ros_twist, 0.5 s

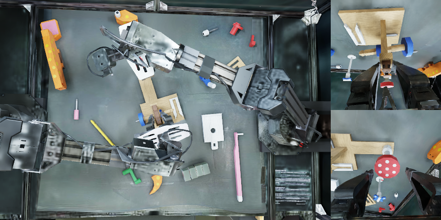R 199 46 148, 2 0 -100, 93 36 2, 63. L 28 -8 114, 49 13 -86, -30 95 -2, 22. Camera 10 10 846, 5 -6 -100, 1 -100 6

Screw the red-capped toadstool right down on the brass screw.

right_twist: {linear: {x: 0.000, y: -0.002, z: -0.029}, angular: {x: 0.00, y: 0.00, z: 0.00}}
right_gripper: {position: 0.063}
left_twist: {linear: {x: 0.002, y: 0.002, z: -0.002}, angular: {x: 0.00, y: 0.00, z: 0.00}}
left_gripper: {position: 0.000}
